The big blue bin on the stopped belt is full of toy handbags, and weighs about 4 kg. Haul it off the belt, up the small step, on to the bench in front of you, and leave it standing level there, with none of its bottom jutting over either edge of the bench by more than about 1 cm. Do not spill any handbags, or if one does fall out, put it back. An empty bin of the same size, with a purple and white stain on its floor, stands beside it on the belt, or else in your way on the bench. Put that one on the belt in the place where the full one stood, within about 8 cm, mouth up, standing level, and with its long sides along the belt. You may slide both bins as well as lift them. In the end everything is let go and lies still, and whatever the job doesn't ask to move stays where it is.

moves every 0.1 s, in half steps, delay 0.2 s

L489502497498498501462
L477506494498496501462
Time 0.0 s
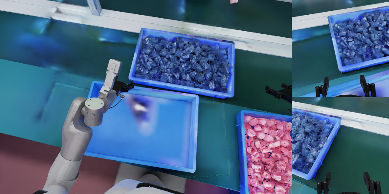C569 R643673326486560579599502516070e612646208 L476676338528559576593502464070e423665224

L451512487496492501474
L427518479492490500493e458478468
L405524475490488501500e447470459
L390526473491486505500
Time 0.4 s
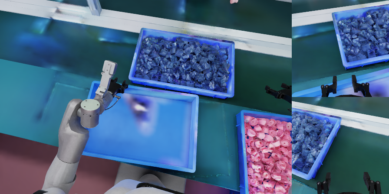C569 R643673326486560579599502516070e612646208 L469678336525561575595500468034e420664220

L387528470491484505500
L389530469490484503500
L400528472490486503500e458462462
L410528476490486503500e456460471
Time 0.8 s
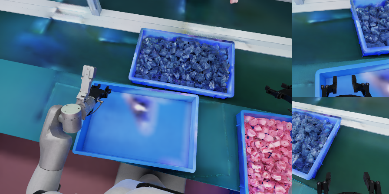C569 R643673326486560579599502516070e612646208 L449683331517566573597500477033e412658212

L435520483493490504500
L457514487494494502500
L481506493
L491504498e489490499
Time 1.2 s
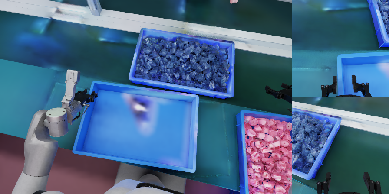C569 R643673326486560579599502516070e612646208 L434687327511570570599500485033e406653206

Le490492501
L498504499
L501504498
hold
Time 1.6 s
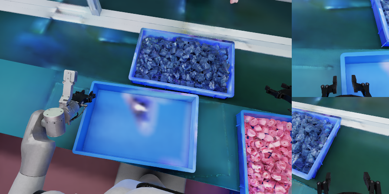C569 R643673326486560579599502516070e612646208 L432688326510571570599500486033e404651205

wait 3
L499512496
L498524492
L496540485
L496548480e486478481
L497546484e486482487
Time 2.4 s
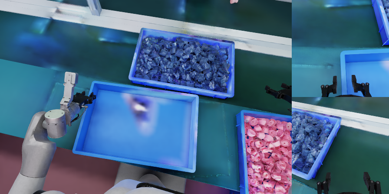C569 R643673326486560579599502516070e612646208 L432690326510571570599500486033e404651204

L499540488
L500524494
L501516498
L500506500500502500467
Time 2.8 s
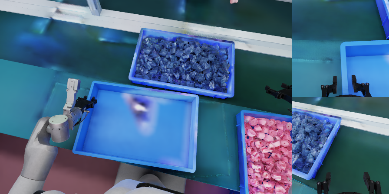C569 R643673326486560579599502516070e612646208 L431698323510571570599500486033e402648201

L501502502500502500467
L499498502501500502480
L499498502501500502487
L499498502501500502487
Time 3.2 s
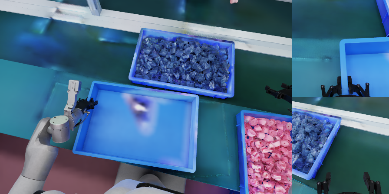C569 R643673326486560579599502516070e612646208 L431701323511571569599500485014e402648201

L499498502502500501487
L499494502
L496490501
L491478505
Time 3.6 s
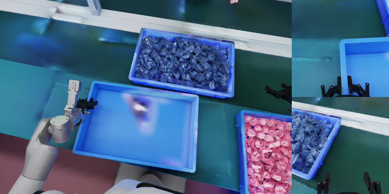C569 R643673326486560579599502516070e612646208 L431701323510571570599500485014e402648201

L488468508
L469466521502502499490
L454468530502504499490
L423478543503504503490
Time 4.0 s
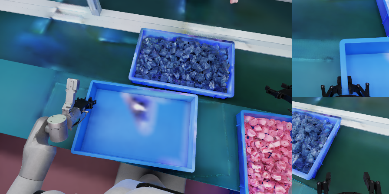C569 R643673326486560579599502516070e612646208 L430698323511571569599499484014e401646202

L413486552503506503490
L400490552501506504490
L395488549502506501490
L387490541
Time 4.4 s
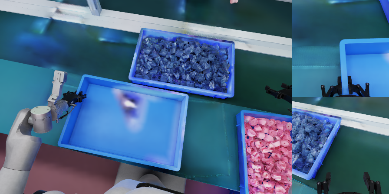C569 R643673326486560579599502516070e612646208 L417695331515571568598499480013e394641208

L384492531
L385494527
L382492526
L387492526
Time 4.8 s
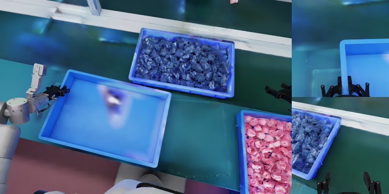C569 R643673326486560579599502516070e612646208 L398695337517571568597499477013e388634214

L392492529
L410498528
L423500528
L448504521
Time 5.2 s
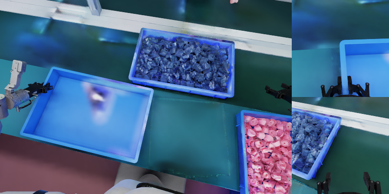C569 R643673326486560579599502516070e612646208 L375696342517571568597499477014e384628223

L465506516
L484504511
L490500509
L494496508502498501520
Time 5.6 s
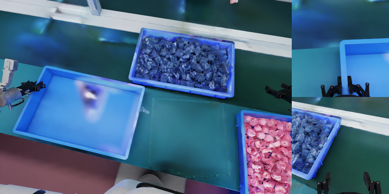C569 R643673326486560579599502516070e612646208 L366698344516571568597499478014e384626230

L496494507502498501520
L499494504502500501515
L503496503
L504498501
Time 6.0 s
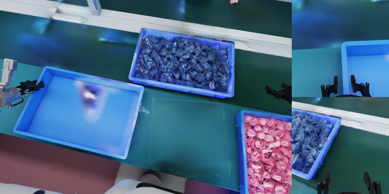C569 R643673326486560579599502516070e612646208 L364698345515571569598500479030e384627231

L504498501
hold
L502492501
L502482501
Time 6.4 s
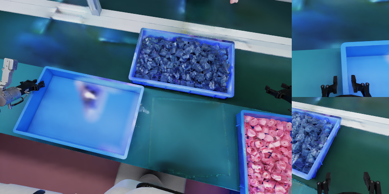C569 R643673326486560579599502516070e612646208 L364698345515571569598501478032e384626230

L520468498
L536458494
L566456483
L586462475
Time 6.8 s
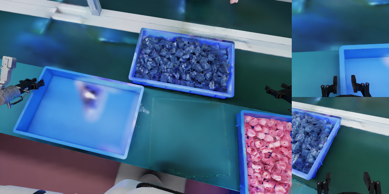C569 R643673326486560579599502516070e612646208 L367693345515571569598501479032e384626228

L608470469
L618476468
L627486470e529550456
L631492471e534556467
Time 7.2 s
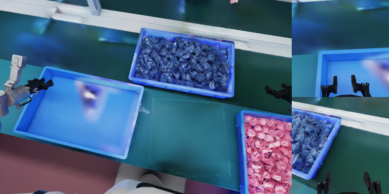C569 R643673326486560579599502516070e612646208 L381687342514571569598501479032e384627219

L638496473
L642498474
L642500474
L642498472
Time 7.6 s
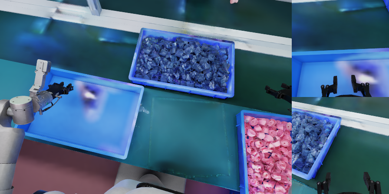C569 R643673326486560579599502516070e612646208 L410685335513571569598502480032e392639211

L642498472
L642496474e541546513
L644496473e542542521
L642498472
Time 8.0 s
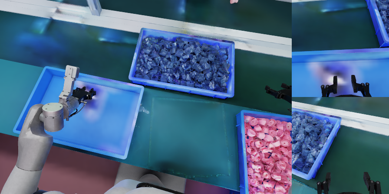C569 R643673326486560579599502516070e612646208 L436686329513571569598502480032e402650211

L641500470
L639500468
L633504464e558534521
L628506461e548526522
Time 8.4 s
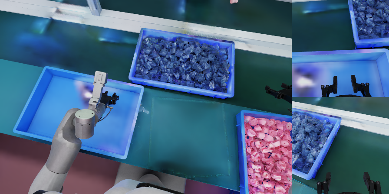C569 R643673326486560579599502516070e612646208 L459686324513571569598502480032e412659213

L608508463
L596510466
L566510475498500499500
L545506483e516506512
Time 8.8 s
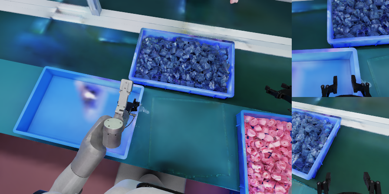C569 R643673326486560579599502516070e612646208 L483687317514570570598501479032e424666216

L521502494e496500514
L506502498
hold
hold
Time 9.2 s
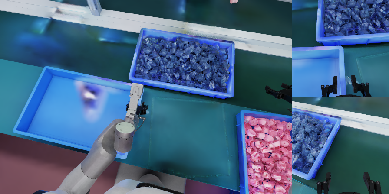C569 R643673326486560579599502516070e612646208 L492688313514571569598500479032e429668218

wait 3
L498514494
L495524491500502500500
L492538486
L489546482
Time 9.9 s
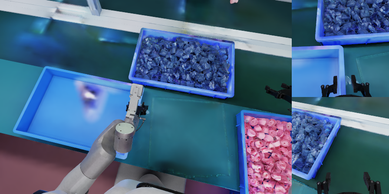C569 R643673326486560579599502516070e612646208 L492690313515571569598500479032e427667217

L491546484
L494538487
L498524494
L499516498
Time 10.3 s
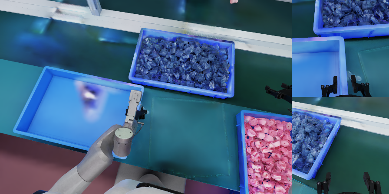C569 R643673326486560579599502516070e612646208 L491697310515571569598500479032e422665215

L498506501500500500469
L498502501500500500469
L498500501500500500481
L500500500500500500487
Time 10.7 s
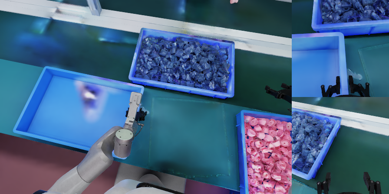C569 R643673326486560579599502516070e612646208 L491701310515571569598500478017e421664215

L500500500500500500487
L500500500500500500487
L498496501
L498492501
L490482503
L485472506
L463472517
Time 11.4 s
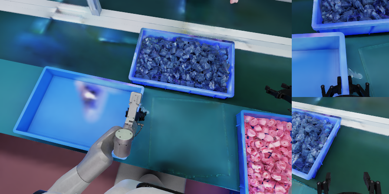C569 R643673326486560579599502516070e612646208 L491700309515572568598500478014e420664215

L443474525
L420482531505500503490e435462504
L407486531e421450502
L394492530
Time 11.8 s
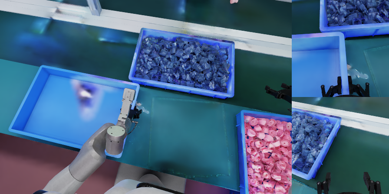C569 R643673326486560579599502516070e612646208 L485697311516572568597499478014e417662215

L396494528
L407498523
L415502522
L437508518
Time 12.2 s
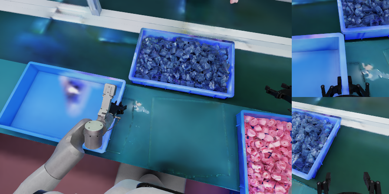C569 R643673326486560579599502516070e612646208 L466696316518571568597499476014e401650214

L450510514
L473508508501496502490
L483506507
L493502506500498500519
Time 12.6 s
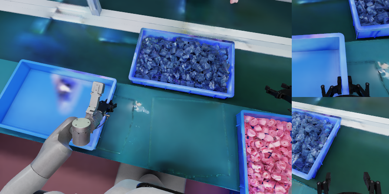C569 R643673326486560579599502516070e612646208 L456697319517571568597499476014e395644212

L495500506500498500519
L495496506502498501515
hold
hold
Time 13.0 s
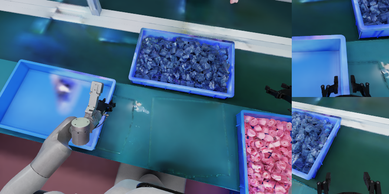C569 R643673326486560579599502516070e612646208 L454698319516571569598500478030e395644212

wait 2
L499492498
L498482499
L480468497501492498500
L462460498503484497500
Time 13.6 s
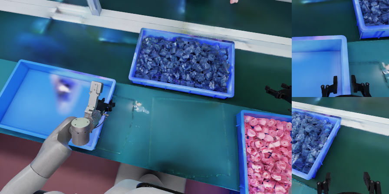C569 R643673326486560579599502516070e612646208 L453698320515571569598501479031e395644212

L433464492505470496508
L408468491507458494507
L397478484505452490505
L389480484508450491500
